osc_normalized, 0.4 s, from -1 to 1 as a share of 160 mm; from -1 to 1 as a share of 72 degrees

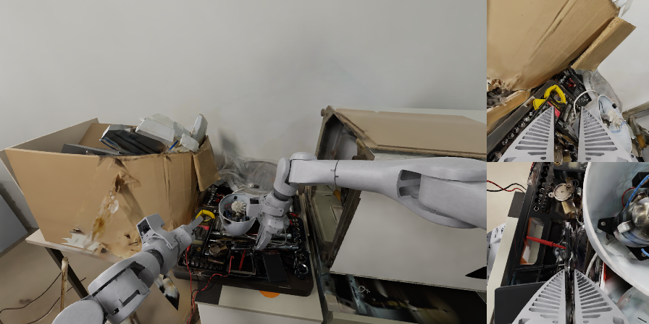R 548 -31 19, -1 25 -97, 100 5 0, 13. L 545 199 130, 89 -16 -43, 18 -75 64, 44. Base. Camera 45 31 644, 88 0 -47, 0 -100 1

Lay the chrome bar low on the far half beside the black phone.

[-0.116, 0.065, 0.325, 0.014, -0.041, 0.002, 1.00, -0.092, 0.048, 0.154, -0.187, 0.001, 0.073, 0.25, 0.000, 0.000, 0.000]
